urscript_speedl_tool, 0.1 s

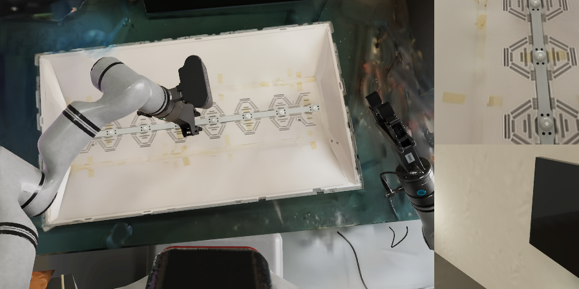R 252 543 155, -58 -54 62, -4 77 63, 35. L -46 855 207, 31 95 4, 12 0 -99, 30. Camera 897, 0 98 17, 100 0 0

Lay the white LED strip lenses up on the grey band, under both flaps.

speedl(in_tool([0.000, 0.000, 0.000, 0.00, 0.00, 0.00]), a=5) # right
rq_move(115) # right
speedl(in_tool([0.003, -0.010, -0.090, 0.02, 0.02, 0.02]), a=5) # left
rq_move(138) # left
